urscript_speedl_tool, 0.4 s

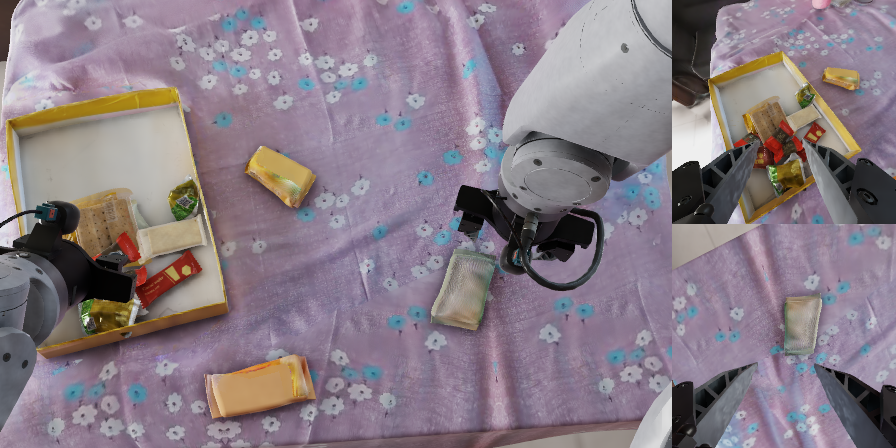R 196 740 276, 0 100 -1, -95 1 32, 65. L -261 691 245, 1 84 55, 98 11 -18, 49. Camera 825, 0 93 38, 100 0 0

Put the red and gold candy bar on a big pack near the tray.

speedl(in_tool([-0.087, -0.059, -0.096, 0.00, 0.00, 0.00]), a=5) # right
rq_move(53) # right
speedl(in_tool([0.007, 0.036, 0.020, -0.16, -0.25, 0.36]), a=5) # left
rq_move(123) # left
